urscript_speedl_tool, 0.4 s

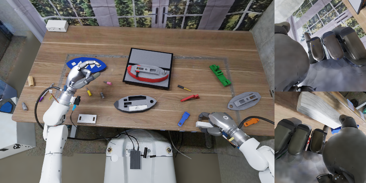R 318 830 199, -33 94 6, -15 1 -99, 33, tips -68 -143 227, -67 -187 228, -31 -144 132, -12 -150 120, 3 -158 114. L -179 585 376, 99 -7 12, -11 12 99, 38, tips -70 141 222, -69 189 223, -29 146 128, -12 151 120, 5 160 111. Camera 855, -1 91 42, 100 2 0

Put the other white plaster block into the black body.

speedl(in_tool([0.000, 0.001, 0.000, 0.00, -0.01, 0.00]), a=5) # right
rq_move(255) # right
set_thumb([0.008, -0.013, -0.004]) # right
set_index([0.008, 0.017, -0.004]) # right
set_middle([0.000, 0.000, 0.000]) # right
set_ring([0.000, 0.000, 0.000]) # right
set_little([0.000, 0.000, 0.000]) # right
speedl(in_tool([0.009, -0.012, 0.019, -0.01, 0.10, -0.01]), a=5) # left
rq_move(149) # left
set_thumb([0.000, 0.000, 0.000]) # left
set_index([0.000, 0.000, 0.000]) # left
set_middle([0.000, 0.000, 0.000]) # left
set_ring([0.000, 0.000, 0.000]) # left
set_little([0.000, 0.000, 0.000]) # left
